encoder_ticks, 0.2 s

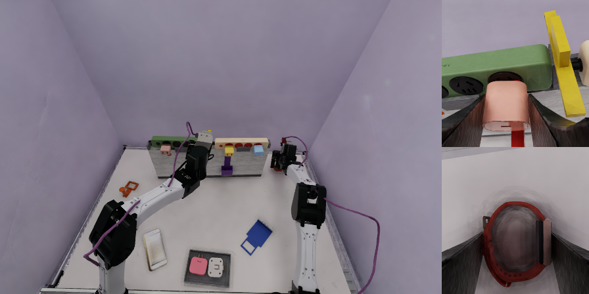R joints -6 147 119 -12 1 0, 650 -381 24, 76 -11 -64, -14 -99 -1, 66. L joints -35 114 91 14 -41 9, 530 72 266, 99 9 -13, 6 -97 -24, 43. Camera -46 -24 880, 69 -1 -72, 1 -100 3
1981,3725,3406,1913,2063,2049,66,1644,3341,3081,2202,1584,2155,43

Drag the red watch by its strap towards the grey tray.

1981,3725,3406,1913,2063,2049,62,1648,3341,3038,2218,1604,2114,0
